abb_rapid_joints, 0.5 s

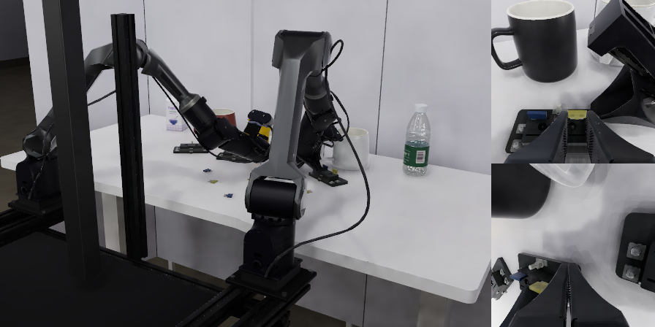R joints 14 114 -67 57 23 -10, 429 -109 19, 38 47 -79, -30 -75 -59, 0. L joints -54 129 -75 -62 -35 39, 414 -73 30, 84 -30 -46, -34 -94 -1, 16. Camera -826 -796 500, 79 53 -32, 56 -83 0
T_ROB_R: MoveAbsJ [13.9,114.2,-66.7,57.4,23.3,-10.3], vmax, fine, tool0;
T_ROB_R: g_MoveTo 0.0;
T_ROB_L: MoveAbsJ [-54.2,128.8,-74.9,-62.0,-35.4,39.4], vmax, fine, tool0;
T_ROB_L: g_MoveTo 16.2;

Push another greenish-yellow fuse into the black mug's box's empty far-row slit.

T_ROB_R: MoveAbsJ [13.9,116.1,-65.5,57.5,23.3,-10.4], vmax, fine, tool0;
T_ROB_L: MoveAbsJ [-54.2,128.7,-74.8,-62.2,-35.8,39.6], vmax, fine, tool0;
T_ROB_L: g_MoveTo 31.2;
